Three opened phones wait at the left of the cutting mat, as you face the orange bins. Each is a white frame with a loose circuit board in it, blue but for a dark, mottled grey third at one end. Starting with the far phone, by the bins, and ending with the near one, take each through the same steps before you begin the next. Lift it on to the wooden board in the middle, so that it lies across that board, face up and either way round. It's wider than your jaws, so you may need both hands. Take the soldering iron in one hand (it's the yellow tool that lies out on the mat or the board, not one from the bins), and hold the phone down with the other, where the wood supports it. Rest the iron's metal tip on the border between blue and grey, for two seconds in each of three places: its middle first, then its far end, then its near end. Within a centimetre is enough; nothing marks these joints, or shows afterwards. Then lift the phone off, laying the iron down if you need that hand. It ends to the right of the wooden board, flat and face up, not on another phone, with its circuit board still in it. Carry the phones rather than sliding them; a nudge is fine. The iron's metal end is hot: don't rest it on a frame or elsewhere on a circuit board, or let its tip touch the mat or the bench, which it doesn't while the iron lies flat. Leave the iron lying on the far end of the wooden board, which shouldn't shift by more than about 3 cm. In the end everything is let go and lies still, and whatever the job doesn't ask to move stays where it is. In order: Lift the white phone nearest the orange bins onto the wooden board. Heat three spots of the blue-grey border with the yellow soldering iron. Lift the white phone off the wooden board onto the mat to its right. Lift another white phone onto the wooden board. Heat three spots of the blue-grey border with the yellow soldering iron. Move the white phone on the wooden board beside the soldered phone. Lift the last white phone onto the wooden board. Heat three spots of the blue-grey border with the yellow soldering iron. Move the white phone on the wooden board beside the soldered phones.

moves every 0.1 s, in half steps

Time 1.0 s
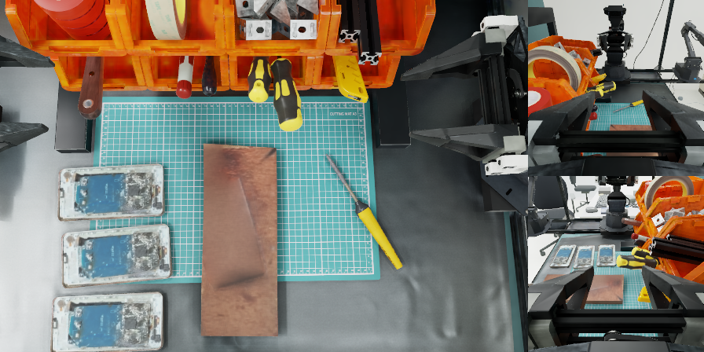C580 R542605288401517498498500600057 L456595286600496499499498400057

R502504494500498494500 L495506495500502508500
R503510488499496487500 L493512490501504517500
R505510483500494484500 L488516484500506523500
R505502474500490484500 L487512480501510525500
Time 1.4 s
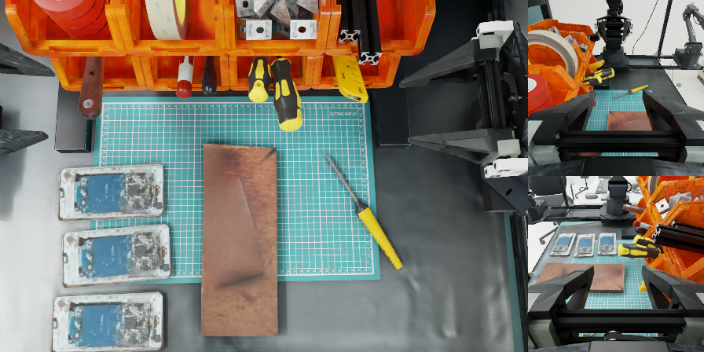C580 R543609287404526497497500600057 L454600285600508498498498400057

R506500471501490482500 L484514475502512530500
R507502469502490480500 L482514474502512532500
R508506465502492478500 L481518472503510534500
R508510463505494474500 L479520469502506536500
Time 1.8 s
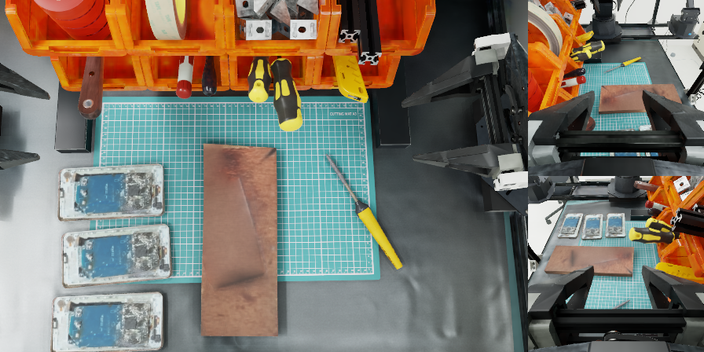C580 R545613282409541493493503600057 L450605281595530492493496400057

R509512461509496474500 L476522466506500537500
R508512463511498474500 L474524466513498537500
R510512463509502474500 L476526468515496537500
R508512463507504475500 L475528470512492539500
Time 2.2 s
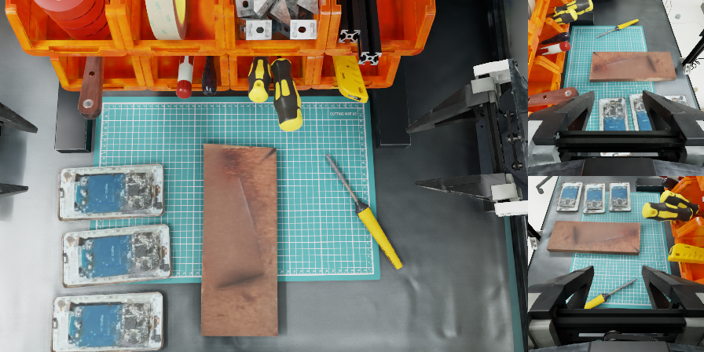C580 R547618276418558495495501600057 L445612274584554495496496400057

R510518457505504474500 L472536467510492540500
R511520453503504474500 L469540462508492540500
R513522452503504476500 L466542457504496537500
R513520454504500478500 L470540460503498532500
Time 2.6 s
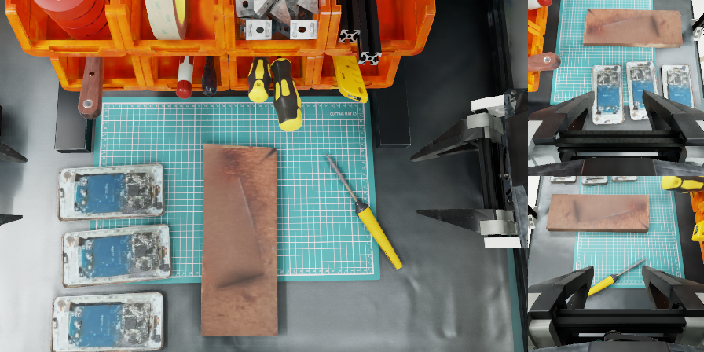C580 R550624269430571500498499600057 L438621268568573500501498400057

R512514458502498484500 L472534465501498525500
R506504471500500492500 L484518477500498515500
R505500474499500496500 L488512478500500508500
R503500476 L489512478500500506500
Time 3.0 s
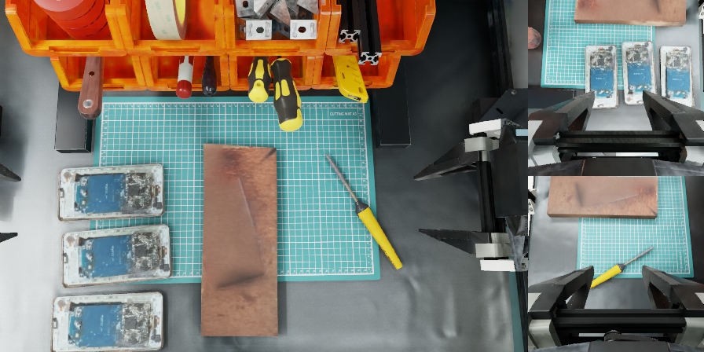C580 R552627264436577501499498600057 L435626264560580501503498400057

R503500476498498499500 L489512478
R502496478 L490510483501502504500
R501494482498498501500 L493510488
R500494484 L494510492
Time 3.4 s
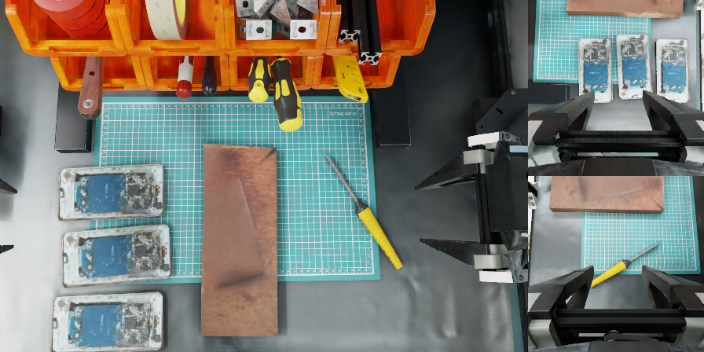C580 R553629262438578501499498600057 L433628261558582500503498400057

R500494485499498502500 L492510492501500502500
R500494485500498500500 L493510490501502502500
R500492485 L494512492
R499488487 L495508495
